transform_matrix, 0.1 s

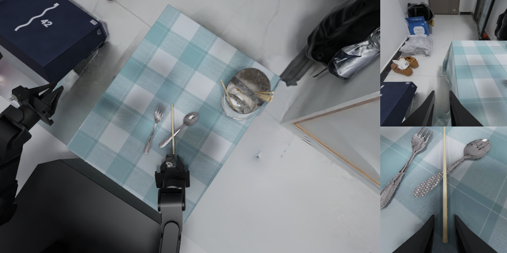R 438 -148 17, 59 39 -71, 55 -83 1, 26. L 443 220 174, 93 -2 -37, -3 -100 0, 19. Camera 486 -180 936, 8 5 -100, 53 -85 0
right matrix: 0.585 0.552 0.594 0.438 0.394 -0.834 0.387 -0.148 0.709 0.007 -0.705 0.017; gripper: 0.026
left matrix: 0.365 -0.026 0.931 0.443 -0.010 -1.000 -0.024 0.220 0.931 0.000 -0.365 0.174; gripper: 0.019

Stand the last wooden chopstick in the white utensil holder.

right matrix: 0.586 0.552 0.593 0.439 0.393 -0.834 0.388 -0.149 0.709 0.006 -0.705 0.016; gripper: 0.000
left matrix: 0.364 -0.026 0.931 0.443 -0.010 -1.000 -0.024 0.220 0.931 -0.001 -0.364 0.174; gripper: 0.020
